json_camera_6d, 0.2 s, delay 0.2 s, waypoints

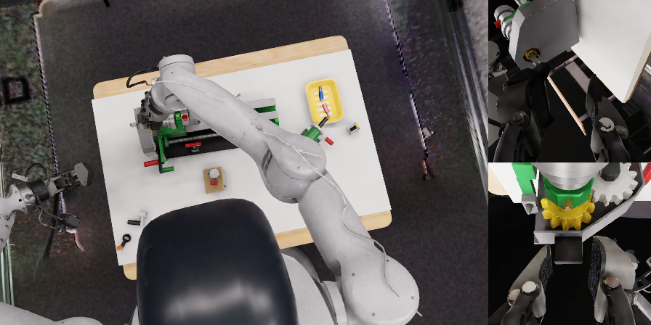R -256 -114 1214, -48 23 85, 21 97 -15, 34. L -423 26 1255, 75 -37 55, -56 9 83, 29. Camera 1361, 0 -15 -99
{"right": {"position": [-0.256, -0.114, 1.214], "rotation": [0.855, -0.106, 0.508, 0.209, 0.966, -0.150], "gripper": 0.034}, "left": {"position": [-0.423, 0.026, 1.255], "rotation": [0.351, 0.926, 0.136, -0.555, 0.089, 0.827], "gripper": 0.029}}

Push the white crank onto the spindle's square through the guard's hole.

{"right": {"position": [-0.234, -0.110, 1.178], "rotation": [0.812, -0.216, 0.543, 0.278, 0.960, -0.034], "gripper": 0.033}, "left": {"position": [-0.397, 0.041, 1.258], "rotation": [0.215, 0.975, 0.054, -0.697, 0.115, 0.708], "gripper": 0.030}}
